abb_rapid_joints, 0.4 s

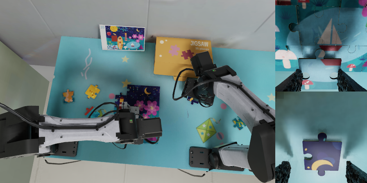R joints 21 88 49 -49 -1 35, 230 -221 25, 3 2 -100, -25 -97 -3, 67. L joints -79 99 65 -55 1 -80, 58 18 41, -2 0 -100, 2 -100 0, 42. Camera 3 -17 854, 27 2 -96, 8 -100 0
T_ROB_R: MoveAbsJ [21.2,87.6,48.8,-48.7,-0.5,35.3], vmax, fine, tool0;
T_ROB_R: g_MoveTo 67.5;
T_ROB_L: MoveAbsJ [-78.5,99.4,64.7,-55.3,0.6,-80.0], vmax, fine, tool0;
T_ROB_L: g_MoveTo 42.5;

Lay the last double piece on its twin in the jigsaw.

T_ROB_R: MoveAbsJ [21.0,86.8,48.8,-48.5,0.0,35.2], vmax, fine, tool0;
T_ROB_R: g_MoveTo 68.1;
T_ROB_L: MoveAbsJ [-78.5,99.4,64.7,-54.9,0.6,-80.2], vmax, fine, tool0;
T_ROB_L: g_MoveTo 32.4;
